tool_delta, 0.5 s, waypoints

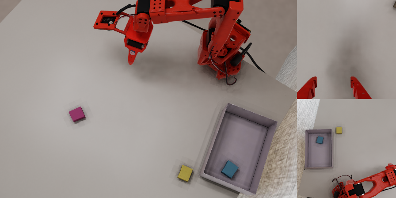R -30 698 342, -13 99 -4, 33 8 94, 38. Camera 766, 0 95 31, 100 0 0

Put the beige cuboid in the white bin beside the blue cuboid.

R598600520497505541501
